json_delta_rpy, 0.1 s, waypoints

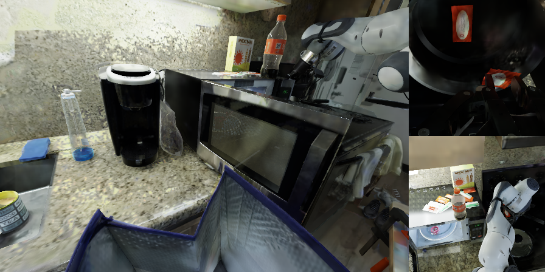R 723 -470 213, 48 4 -87, 12 99 11, 27. Camera 338 583 365, 61 -66 -43, -71 -70 7

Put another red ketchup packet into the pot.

{"arm": {"position": {"x": 8.3, "y": -0.4, "z": -42.0}, "rotation": {"roll": 0.0, "pitch": -0.4, "yaw": 0.0}, "grip": 0.00}}
